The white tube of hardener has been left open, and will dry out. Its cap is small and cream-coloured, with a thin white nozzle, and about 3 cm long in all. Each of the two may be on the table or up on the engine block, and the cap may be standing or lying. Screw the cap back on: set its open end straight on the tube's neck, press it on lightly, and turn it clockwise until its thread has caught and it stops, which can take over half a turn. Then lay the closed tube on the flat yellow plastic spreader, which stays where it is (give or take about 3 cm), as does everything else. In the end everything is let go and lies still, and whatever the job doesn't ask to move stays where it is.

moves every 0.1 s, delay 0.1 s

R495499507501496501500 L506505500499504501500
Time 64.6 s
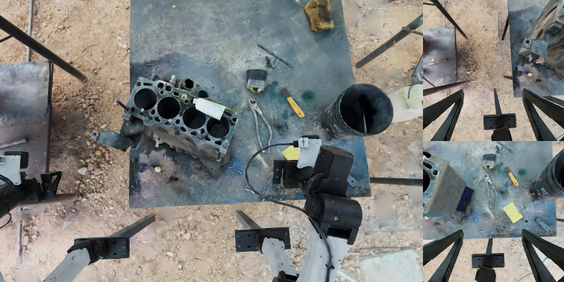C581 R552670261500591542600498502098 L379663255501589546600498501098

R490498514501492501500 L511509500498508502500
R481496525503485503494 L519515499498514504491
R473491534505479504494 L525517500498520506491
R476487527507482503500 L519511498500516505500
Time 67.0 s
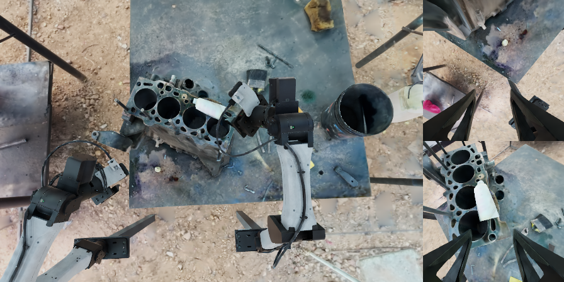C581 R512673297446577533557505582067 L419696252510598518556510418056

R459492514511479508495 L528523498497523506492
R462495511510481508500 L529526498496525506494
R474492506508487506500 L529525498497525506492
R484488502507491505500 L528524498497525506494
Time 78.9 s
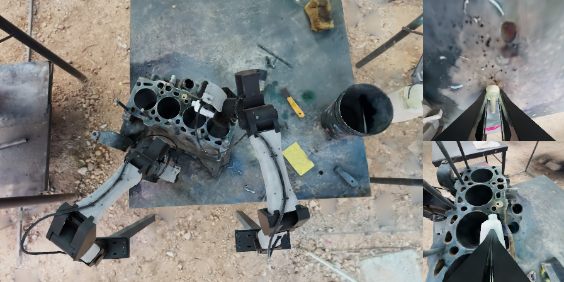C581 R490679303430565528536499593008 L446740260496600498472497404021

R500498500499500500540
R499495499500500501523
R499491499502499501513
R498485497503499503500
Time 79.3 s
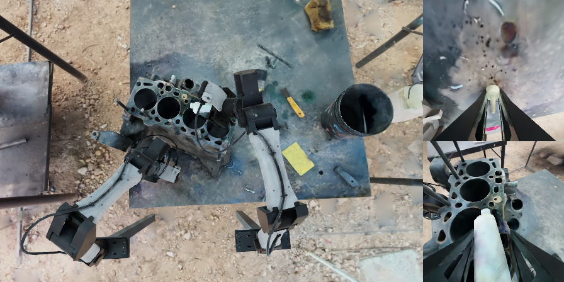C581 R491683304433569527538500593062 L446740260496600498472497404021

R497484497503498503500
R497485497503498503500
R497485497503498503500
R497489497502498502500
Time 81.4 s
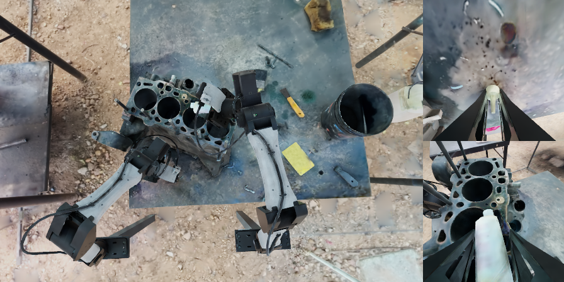C581 R490683303432568526534499594057 L446740260496600498472497404021

R499505500
R499505500
R499505500
R500504500
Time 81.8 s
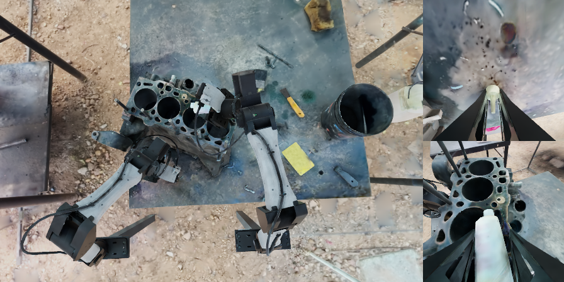C581 R490683303431568526534498594057 L446740260496600498472497404021

R500504500
R500504500
R500504500
R500504500
R500504500
R500504500
R500504500
R500504500
R500504500
R500503500
R499500500
R498497500499499499500
R495496500498497498500
R493495500499495497500
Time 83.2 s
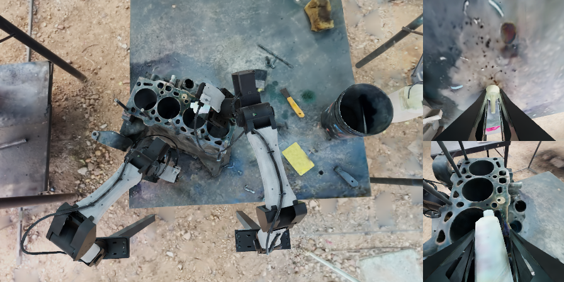C581 R489683303432569524533500594057 L446740260496600498472497404021

R493496501501495497500
R493497501502495497500
R493498501502495497500
R496499501502496497495
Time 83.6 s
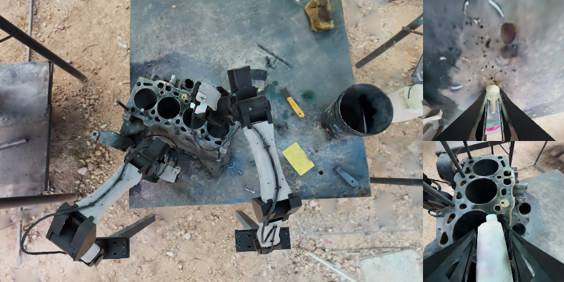C581 R487683303432571519528501596057 L446740260496600498472497404021

R498500502503498498495
R500501501502499498492
R501502500501500498494
R501501500501500499480
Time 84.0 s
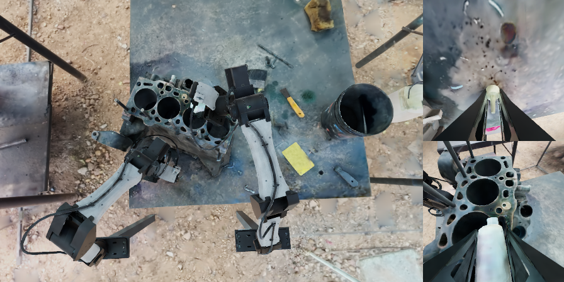C581 R486683303432571518525500597049 L446740260496600498472497404021

R501502500500500499483
R501501499500500498491
R501501499500501498495
R501500500501501499495
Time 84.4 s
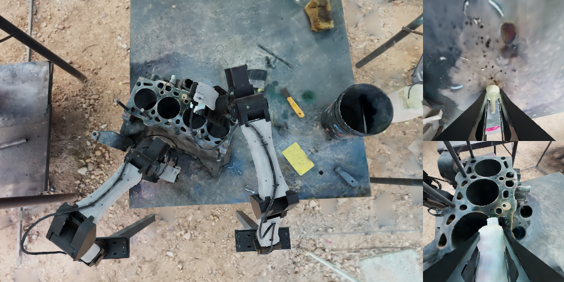C581 R486683303432571518525500597036 L446740260496600498472497404021

R501501500500501499495
R502502499500500498505
R502501499
hold
hold
R501501500500501499490
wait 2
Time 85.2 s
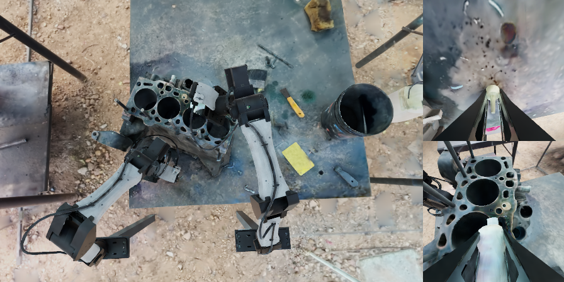C581 R486683303432571518525499597035 L446740260496600498472497404021

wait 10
R505493499 L503492497500497500500
R509486500500501500490 L506484494500493500500
R516472503503504503490 L511472492500486497500
R522459507507506506490 L519461493501481494500
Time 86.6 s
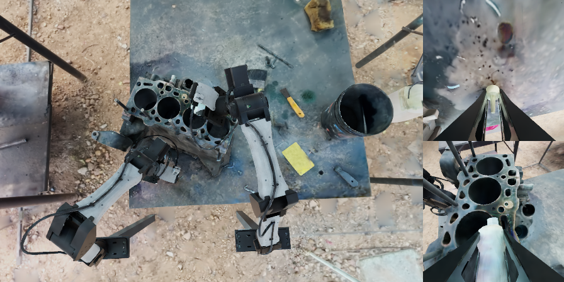C581 R487683302433572515525503597035 L446739258494600495476493403021

R528445507510509511490 L524453497501477490500
R534431510513511516490 L528448500502475487500
R536420502515512521490 L529448501500474485500
R525425492514507518490 L521460500500481488500
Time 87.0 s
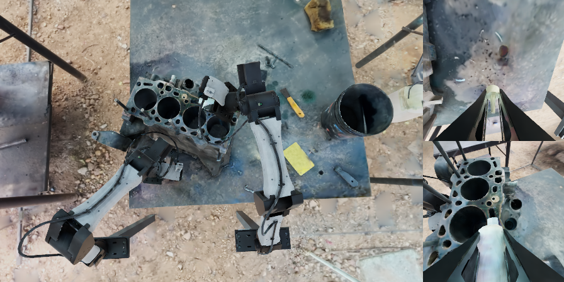C581 R495678308430567526535501594035 L452729258502600492498492400021

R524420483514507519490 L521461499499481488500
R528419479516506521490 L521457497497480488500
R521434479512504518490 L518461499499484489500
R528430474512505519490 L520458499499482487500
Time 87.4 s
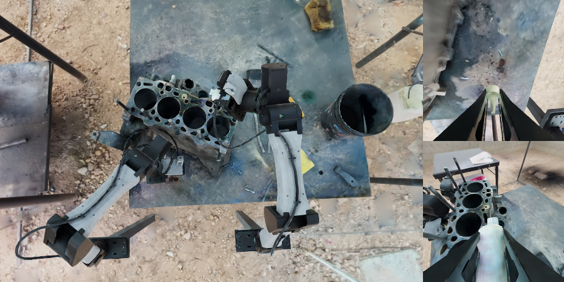C581 R503665307424553538544498590035 L456722258511599490514488402021

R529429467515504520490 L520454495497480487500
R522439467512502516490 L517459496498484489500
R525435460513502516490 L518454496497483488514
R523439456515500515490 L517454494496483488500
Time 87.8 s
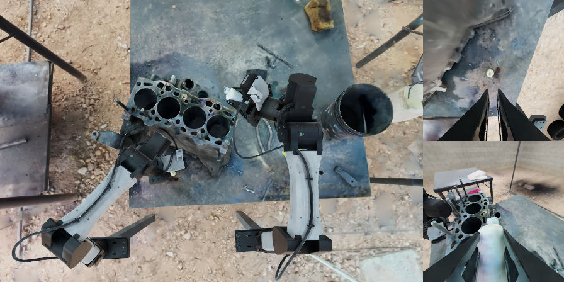C581 R510657304421540547550496587035 L460716258519597488528483405019

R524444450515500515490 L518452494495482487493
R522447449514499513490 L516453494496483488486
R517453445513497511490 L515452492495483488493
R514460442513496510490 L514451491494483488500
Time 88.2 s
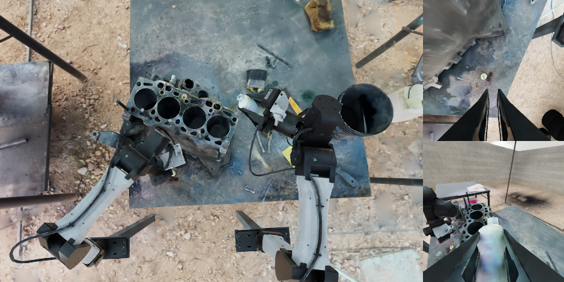C581 R517648295419524554553492584035 L463708258529595485541474413016

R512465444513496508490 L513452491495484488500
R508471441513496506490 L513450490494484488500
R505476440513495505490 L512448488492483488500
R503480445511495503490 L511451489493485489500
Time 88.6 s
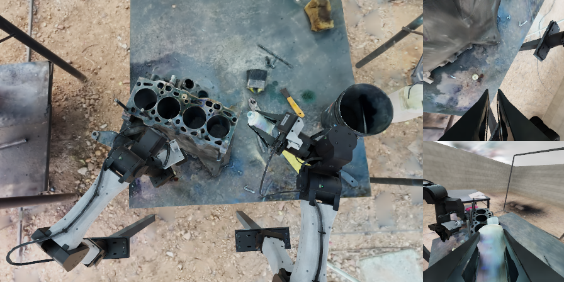C581 R522645282417510555554486583035 L467698257539590482553462424016

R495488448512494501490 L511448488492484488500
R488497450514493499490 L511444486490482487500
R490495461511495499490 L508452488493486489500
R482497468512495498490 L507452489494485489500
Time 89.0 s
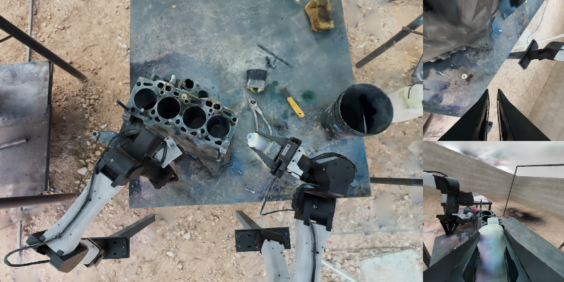C581 R521647271415504552551479584035 L469690256548586481560452436016

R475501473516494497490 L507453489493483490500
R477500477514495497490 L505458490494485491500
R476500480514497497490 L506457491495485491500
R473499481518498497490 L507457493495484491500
